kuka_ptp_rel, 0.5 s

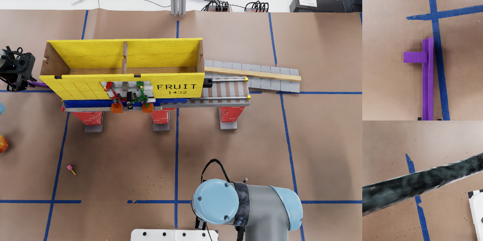R joints 8 -61 113 -98 96 -173, 193 -83 65, -1 0 -100, -98 22 1, 2. L joints -60 -110 -70 -125 -124 52, 629 533 30, 11 -2 -99, -99 13 -11, 21. Camera 188 -17 806, 35 -1 -94, -1 -100 1

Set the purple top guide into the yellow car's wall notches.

R: GRIP(1.6)
L: PTP_REL {A1 0.01, A2 0.04, A3 -0.08, A4 0.04, A5 0.01, A6 -0.01}
L: GRIP(20.6)
